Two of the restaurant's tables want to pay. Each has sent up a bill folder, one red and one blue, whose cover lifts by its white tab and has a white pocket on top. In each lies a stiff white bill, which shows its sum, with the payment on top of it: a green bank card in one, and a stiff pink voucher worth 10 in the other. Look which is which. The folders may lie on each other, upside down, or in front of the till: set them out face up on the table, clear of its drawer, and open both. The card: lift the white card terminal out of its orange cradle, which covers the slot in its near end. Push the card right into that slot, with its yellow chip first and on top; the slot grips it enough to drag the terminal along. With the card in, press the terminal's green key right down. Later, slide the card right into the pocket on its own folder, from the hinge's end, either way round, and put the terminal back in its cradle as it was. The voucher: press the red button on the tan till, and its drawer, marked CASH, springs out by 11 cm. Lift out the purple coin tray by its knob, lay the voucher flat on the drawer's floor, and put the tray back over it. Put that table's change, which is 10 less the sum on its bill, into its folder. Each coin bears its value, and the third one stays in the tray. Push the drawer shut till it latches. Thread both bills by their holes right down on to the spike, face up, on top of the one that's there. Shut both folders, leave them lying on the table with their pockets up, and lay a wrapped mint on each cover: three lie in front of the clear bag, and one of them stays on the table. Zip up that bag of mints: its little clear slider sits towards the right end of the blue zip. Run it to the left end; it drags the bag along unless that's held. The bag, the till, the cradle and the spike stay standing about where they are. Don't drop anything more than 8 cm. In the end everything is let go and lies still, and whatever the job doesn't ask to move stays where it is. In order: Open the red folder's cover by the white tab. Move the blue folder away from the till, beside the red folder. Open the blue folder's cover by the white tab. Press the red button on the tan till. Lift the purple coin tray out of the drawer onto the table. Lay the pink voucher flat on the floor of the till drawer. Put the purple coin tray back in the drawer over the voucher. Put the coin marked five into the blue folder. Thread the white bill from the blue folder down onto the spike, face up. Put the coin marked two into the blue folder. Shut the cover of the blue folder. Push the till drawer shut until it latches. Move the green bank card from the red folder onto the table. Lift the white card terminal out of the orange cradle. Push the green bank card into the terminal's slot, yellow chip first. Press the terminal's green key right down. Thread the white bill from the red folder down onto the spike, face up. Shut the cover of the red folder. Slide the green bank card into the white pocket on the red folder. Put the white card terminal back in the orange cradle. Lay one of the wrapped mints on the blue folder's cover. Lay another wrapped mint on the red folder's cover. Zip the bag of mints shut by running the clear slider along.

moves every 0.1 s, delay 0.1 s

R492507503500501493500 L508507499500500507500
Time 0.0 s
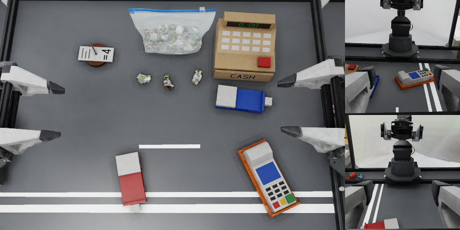C573 R541622291400494502502499600064 L458625291600501499499494400065

R484513506500502486500 L515513499501501514500
R479517508499502481500 L520516498502501519500
R479517509499503480500 L520515499502501520500
R481518510499503480500 L518516499502501520500
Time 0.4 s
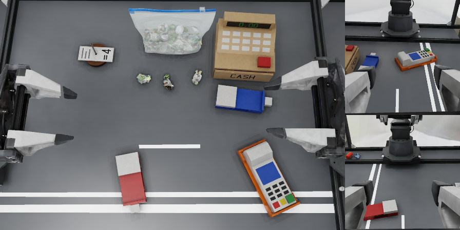C573 R536629292401512503502499600064 L463632291598519498499495400065

R482518510499503480500 L516516499502501520500
R484518510499503481500 L514515499502501519500
R486519511499503481500 L513514500502501519500
R489518511499503481500 L511514500502501519500
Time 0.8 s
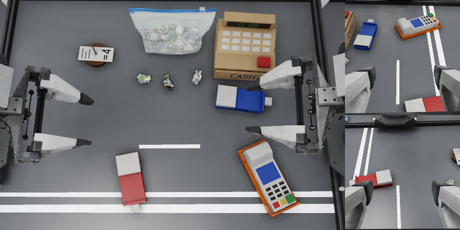C573 R531637295407537505505499600064 L468641291590544498500496400065

R490518511498503480500 L509515500502501519500
R492517511498503480500 L507514500502501519500
R493516511498503481500 L505513500502501519500
R495515511498503482500 L503511494502503519500
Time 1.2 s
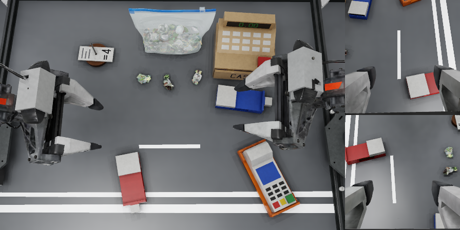C573 R529645297418557507508499600064 L470648291577564498500497400065

R496515511498503482500 L501511488502505518500
R498514511498504482500 L500508475502510516500
R500513511499504482500 L499506464502513514500
R499505509499503489500 L500501471501510509500
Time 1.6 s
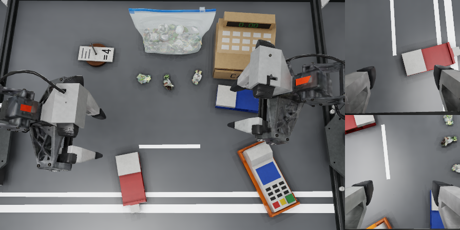C573 R528654300436576508511499599064 L469655288559581497496499400065

R508509512499501490500 L503499481500500503477
R516514515499501489500 L505500489499491500477
R521519516498501487500 L507500490499488499487
R523521516498501485500 L508500489499487499500
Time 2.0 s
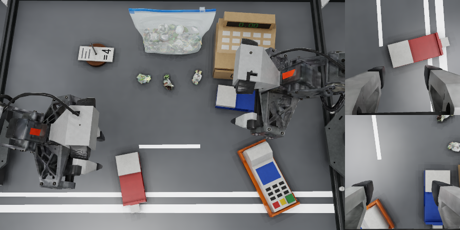C573 R532660304452587508512498599064 L469659280550586497498498400043

R525525517497501484500 L508501490500486499500
R523522515498500486500 L507500491500488499500
R523522516497501486500 L507501490500488499500
R523522515497501486500 L508500491500488498500
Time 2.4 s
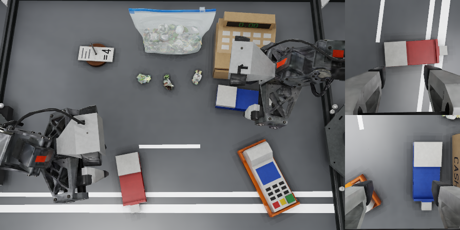C573 R540669310469595506512498599064 L470662277549587505516496401042

R522521514498501487500 L507500491500489499500
R515513509499501492500 L505497493500494499500
R512511507499500493500 L506496495500494498500
R511510507499499493500 L505497496500494498500
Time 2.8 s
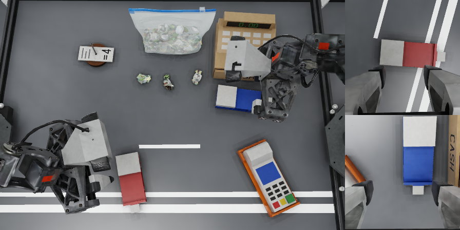C573 R545675314482598504513499599064 L471664275547588510528496404042

R512510508499500493500 L505497494500495498500
R509507508500500495500 L504496494500496499500
R507505507500500496500 L504495496500496499500
R506503506500500497500 L504495497500497499500
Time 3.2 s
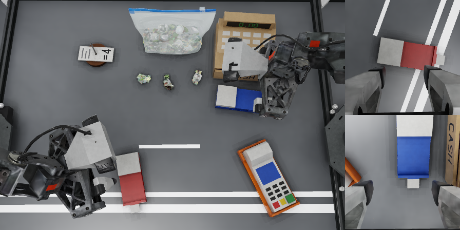C573 R549680316491600502513499599064 L472666274545588514537496407042

R506503505500500497500 L505494496500497498500
R505502505500500498500 L504495497500497498500
R505503505499500497500 L504494496500497498500
R504501505 L504493497
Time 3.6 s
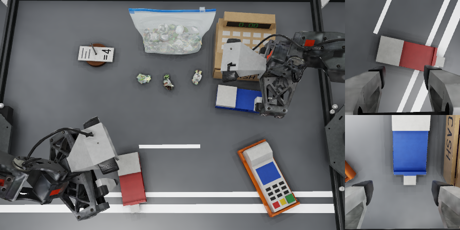C573 R550682317495600502512499599064 L472667274544589516542496409042

R501498504 L504492497
R499496502 L503492498
R499495502 L503492498
R499495502 L503491498
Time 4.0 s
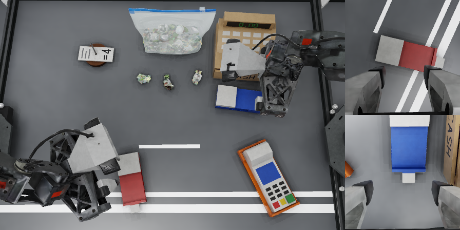C573 R552683318498600501512499599064 L472667274543589517543496410042

R499495502 L503492498
R499496503 L503492498
R498496502 L503492497
R498496502 L503491498
R498496502 L503492498
R498496501 L503491498
R498496501 L503492498
R498496502 L503492498
R498496501 L502492498
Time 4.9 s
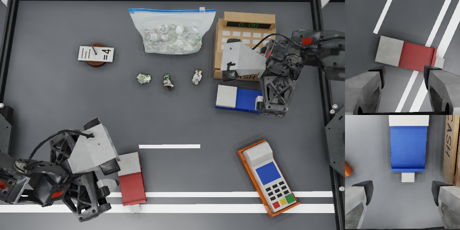C573 R552683318498600501512499599064 L472667274543589517543496410042

R498496502 L503493499
R498496502 L502493499
R497495501 L502493498
R499496501 L502494499
R498496502 L503493498
R498496501 L502493499
R499496501 L502493499
R498496501 L502494499
R498496501 L502494499
R498496502 L502494499
R498496502 L502494499
R498496502 L502494499
R499496501 L501494499
R498496501 L501494499
R499496501 L502494498
R499496501 L502494499
R498496501 L502495499
R498496501 L502494499
R498496502 L501495499
R498496501 L502494499
R498496502 L502495500
R498496501 L502495499
R498496501 L502494499
R498496501 L502494499
R499496501 L502495499
R499496501 L502494499
R499496501 L502495500
R498497501 L501495499
R498497501 L502495499
R498497501 L501495499
R499497501 L501495499
R499497501 L502495499
R498497501 L502495499
R498497501 L502495499
R498497501 L502495499
R502512503500500499500 L504500495499493499500
R506526505500500497500 L505506491499486500500
R507527505500500496500 L504508490500489501500
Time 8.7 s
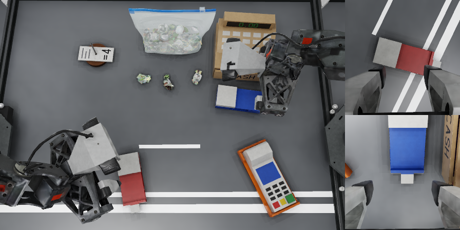C573 R551684319497600501512499599064 L474666273544588518548494412042

R507518502500500497500 L503510491500487502500
R505509500 L504511490499483502500
R503505499 L505513489498480502500
R503504499 L505514488499479503500
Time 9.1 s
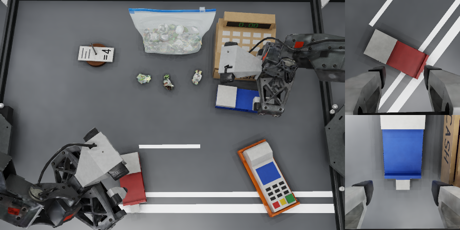C573 R552689320499600502512498599064 L475670269538589525565493424042

R503503499 L505513488499479503500
R503503499 L504513488499479503500
R503503499 L504513488498479503500
R503503499 L503513488498478503500
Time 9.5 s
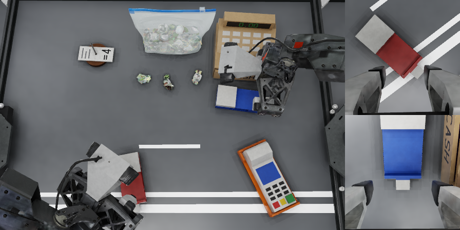C573 R552689320500600502512498599064 L477675265529590532583493444042

R503503499 L504513488498478503500
R503503499 L503513488498478503500
R502503499 L503512488498478502500
R503503499 L504512489498478502500
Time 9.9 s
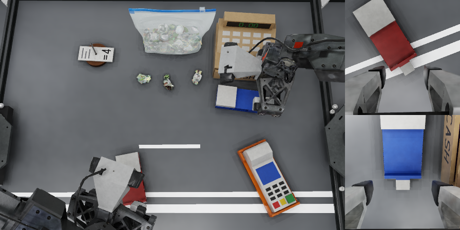C573 R552689320500600502512498599064 L478679261517592536595494469042

R503503498 L504511489498478503500
R502502499 L504512491498478503500
R502502499 L504513491498477503500
R502502499 L504514491498478503500
